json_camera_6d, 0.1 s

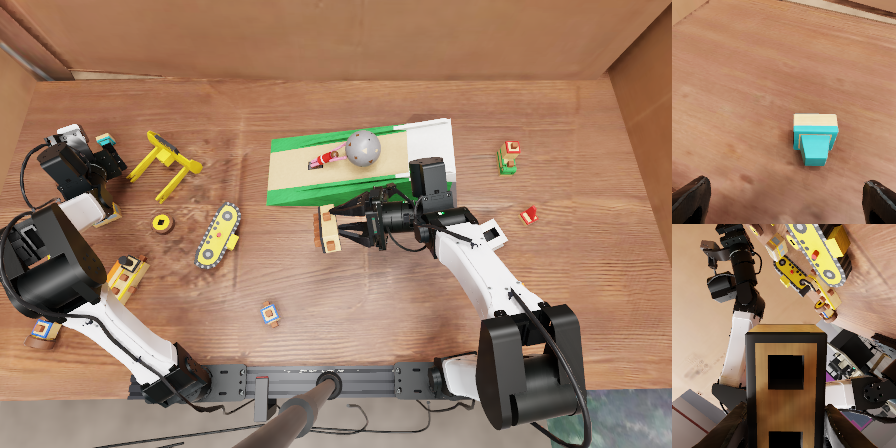R 0 -6 701, -97 7 23, 17 88 45, 31. L -571 -165 890, -40 -57 72, 90 -41 17, 71. Camera 850, 0 -33 -95
{"right": {"position": [0.000, -0.006, 0.701], "rotation": [0.170, -0.475, 0.863, 0.172, 0.877, 0.449], "gripper": 0.031}, "left": {"position": [-0.571, -0.165, 0.890], "rotation": [-0.200, -0.712, -0.673, 0.896, -0.411, 0.168], "gripper": 0.071}}

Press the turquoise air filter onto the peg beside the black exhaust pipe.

{"right": {"position": [0.000, -0.006, 0.701], "rotation": [0.171, -0.474, 0.864, 0.173, 0.877, 0.447], "gripper": 0.000}, "left": {"position": [-0.567, -0.174, 0.904], "rotation": [-0.213, -0.703, -0.679, 0.901, -0.410, 0.142], "gripper": 0.072}}
